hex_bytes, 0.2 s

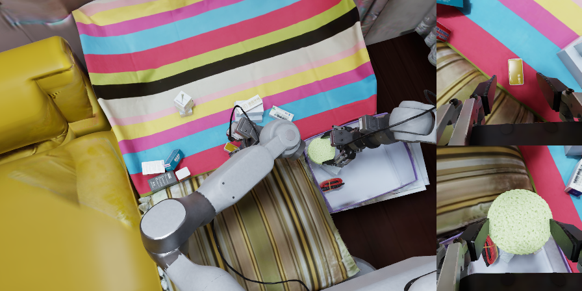R 301 1271 328, -50 87 0, 0 0 100, 75. L 47 1297 347, -31 94 16, 48 0 88, 53. Camera 1363, 0 97 26, 100 0 0

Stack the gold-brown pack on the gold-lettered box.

57D7F073A8008008005187FA8138017FD80380A7AA
